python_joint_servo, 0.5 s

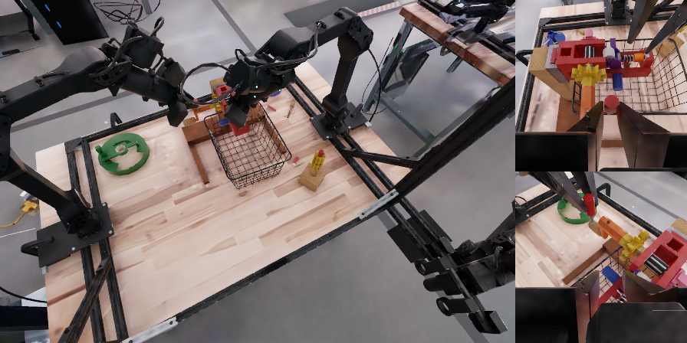R joints 10 94 94 -61 36 45, 33 -59 272, 51 48 -71, 71 -71 2, 20. L joints 15 92 93 -48 10 16, 80 30 281, 0 -68 -73, -100 6 -6, 11. Camera -445 102 774, 44 -23 -87, -46 -89 1
right.servo_j([0.180, 1.646, 1.648, -1.066, 0.633, 0.784])
right.gripper.move(0.020)
left.servo_j([0.261, 1.601, 1.616, -0.838, 0.180, 0.275])
left.gripper.move(0.011)

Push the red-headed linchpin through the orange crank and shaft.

right.gripper.move(0.019)
left.servo_j([0.288, 1.603, 1.606, -0.788, 0.162, 0.305])
left.gripper.move(0.000)
